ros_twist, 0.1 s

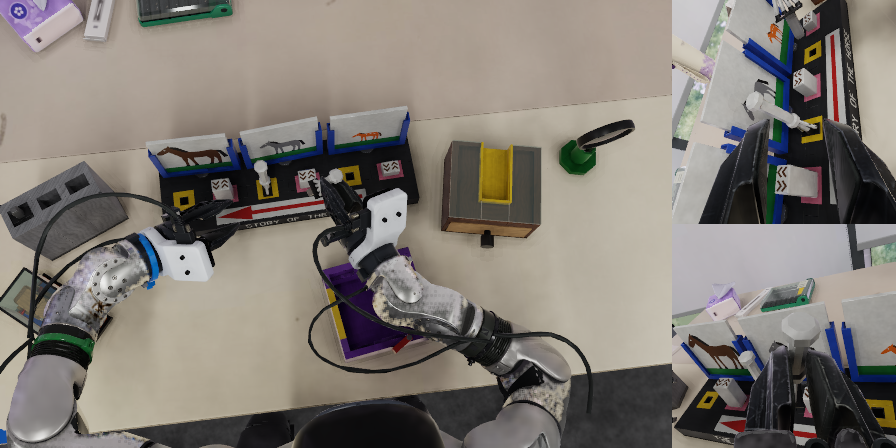R 353 -7 161, 91 41 -9, 35 -87 -35, 9. L 334 128 129, 46 -81 -36, -73 -12 -67, 30. Camera 70 17 958, 28 -3 -96, -11 -99 0

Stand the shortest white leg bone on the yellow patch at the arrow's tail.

right_twist: {linear: {x: 0.042, y: -0.046, z: -0.046}, angular: {x: -0.54, y: 0.22, z: -0.36}}
right_gripper: {position: 0.000}
left_twist: {linear: {x: 0.012, y: 0.085, z: 0.002}, angular: {x: 0.71, y: -0.17, z: -0.11}}
left_gripper: {position: 0.031}
